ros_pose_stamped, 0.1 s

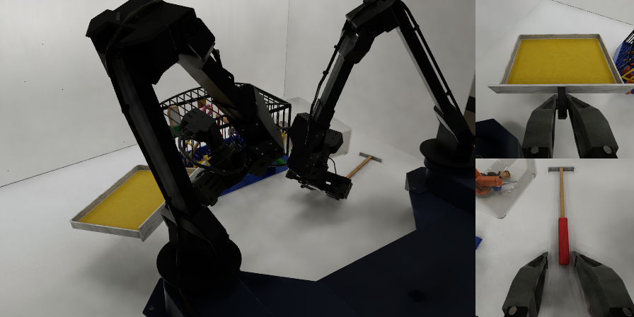R 214 -179 14, 23 -70 -67, -95 -31 0, 37. L 169 222 169, 62 39 -68, 54 -84 0, 12. Camera -485 553 668, 72 -48 -50, -56 -83 0
right_pose: {position: {x: 0.2141, y: -0.1787, z: 0.0137}, orientation: {x: 0.741, y: -0.536, z: 0.327, w: 0.237}}
right_gripper: {position: 0.0373}
left_pose: {position: {x: 0.1690, y: 0.2224, z: 0.1692}, orientation: {x: -0.880, y: -0.256, z: -0.385, w: 0.110}}
left_gripper: {position: 0.0118}

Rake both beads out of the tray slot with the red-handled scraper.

right_pose: {position: {x: 0.2126, y: -0.1835, z: 0.0134}, orientation: {x: 0.737, y: -0.540, z: 0.325, w: 0.244}}
right_gripper: {position: 0.0000}
left_pose: {position: {x: 0.1689, y: 0.2225, z: 0.1692}, orientation: {x: -0.880, y: -0.257, z: -0.384, w: 0.110}}
left_gripper: {position: 0.0000}
